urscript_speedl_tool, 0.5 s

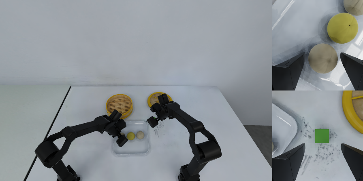R 134 760 442, -22 93 29, 80 0 60, 65. L -111 809 338, 36 93 7, 59 -17 -79, 63. Camera 836, -1 73 68, 100 1 0

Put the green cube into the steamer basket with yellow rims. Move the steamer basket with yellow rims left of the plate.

speedl(in_tool([0.000, 0.000, 0.000, 0.00, 0.00, 0.00]), a=5) # right
rq_move(64) # right
speedl(in_tool([0.064, -0.114, -0.126, 0.16, 0.01, -0.30]), a=5) # left
rq_move(73) # left
